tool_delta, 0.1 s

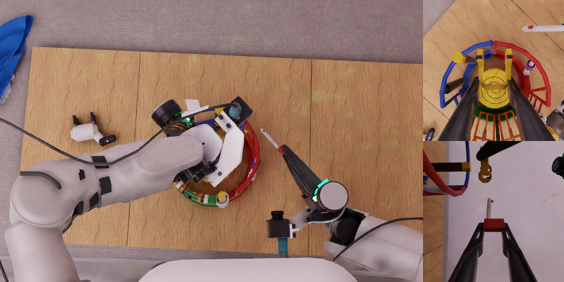R 110 893 139, -59 0 81, 2 -100 1, 18. L 21 894 165, 39 85 34, 66 0 -75, 29. Camera 1058, 0 98 18, 100 0 0

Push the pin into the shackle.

R491488501500501500482 L491500510501500500471
